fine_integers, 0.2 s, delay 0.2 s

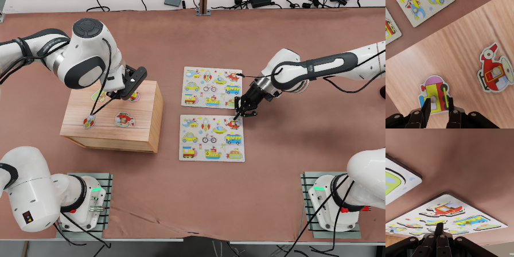R 327 -141 45, -54 55 -64, -72 -70 0, 0. L 362 307 243, 1 1 -100, -84 55 0, 30. Camera -52 39 1041, 31 2 -95, 0 -100 -2
32713,-14095,4450,-23784,10028,11151,0,36186,30685,24277,-14903,27507,140,2974

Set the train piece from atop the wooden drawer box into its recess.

32702,-14304,4633,-23802,10058,11135,0,36907,30200,23894,-14770,27783,-63,2900
